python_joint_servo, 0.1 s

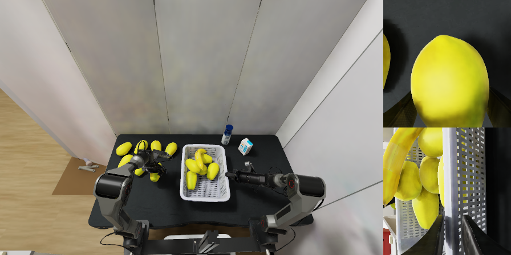R joints -8 95 -22 95 53 -79, 260 -166 104, 38 77 -52, -3 -55 -83, 14. L joints -11 96 -50 -2 41 8, 295 247 82, 10 -5 -99, -30 -96 2, 66. Camera -125 70 977, 64 -3 -76, -2 -100 3
right.servo_j([-0.147, 1.654, -0.376, 1.659, 0.927, -1.384])
right.gripper.move(0.014)
left.servo_j([-0.191, 1.676, -0.873, -0.037, 0.718, 0.146])
left.gripper.move(0.066)

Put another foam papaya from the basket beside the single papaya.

right.servo_j([-0.148, 1.654, -0.374, 1.658, 0.918, -1.375])
right.gripper.move(0.005)
left.servo_j([-0.169, 1.738, -0.844, -0.035, 0.631, 0.171])
left.gripper.move(0.045)
